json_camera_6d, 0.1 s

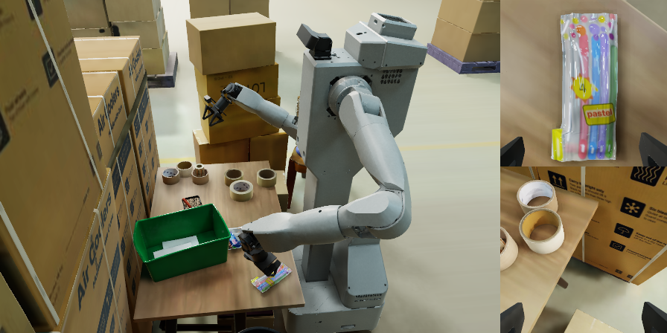R -226 -243 2021, -66 75 5, -51 -49 71, 79. L 56 367 1379, 25 66 71, 65 43 -63, 81. Camera 1161, 0 -83 -56
{"right": {"position": [-0.226, -0.243, 2.021], "rotation": [-0.559, -0.444, -0.701, -0.507, -0.485, 0.712], "gripper": 0.079}, "left": {"position": [0.056, 0.367, 1.379], "rotation": [0.719, -0.618, 0.317, 0.648, 0.431, -0.628], "gripper": 0.081}}

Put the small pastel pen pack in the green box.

{"right": {"position": [-0.226, -0.243, 2.020], "rotation": [-0.559, -0.444, -0.700, -0.507, -0.485, 0.712], "gripper": 0.080}, "left": {"position": [0.062, 0.374, 1.382], "rotation": [0.735, -0.607, 0.303, 0.628, 0.440, -0.642], "gripper": 0.082}}
